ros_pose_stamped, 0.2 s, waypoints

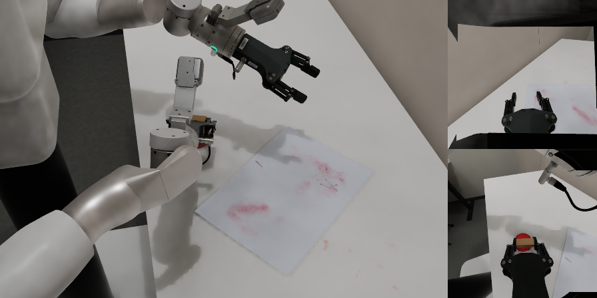R 310 46 63, 27 82 -50, 95 -31 0, 44. L 505 -11 171, 78 -51 -36, -60 -78 -21, 57. Camera 221 -674 724, 14 69 -71, 98 -20 0
right_pose: {position: {x: 0.3104, y: 0.0458, z: 0.0627}, orientation: {x: -0.702, y: -0.509, z: -0.402, w: 0.293}}
right_gripper: {position: 0.0443}
left_pose: {position: {x: 0.5054, y: -0.0109, z: 0.1711}, orientation: {x: 0.761, y: -0.321, z: 0.555, w: 0.099}}
left_gripper: {position: 0.0568}

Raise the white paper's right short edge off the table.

right_pose: {position: {x: 0.3132, y: 0.0242, z: 0.0684}, orientation: {x: -0.702, y: -0.509, z: -0.404, w: 0.292}}
right_gripper: {position: 0.0000}
left_pose: {position: {x: 0.4889, y: -0.0270, z: 0.1709}, orientation: {x: 0.774, y: -0.335, z: 0.528, w: 0.102}}
left_gripper: {position: 0.0508}
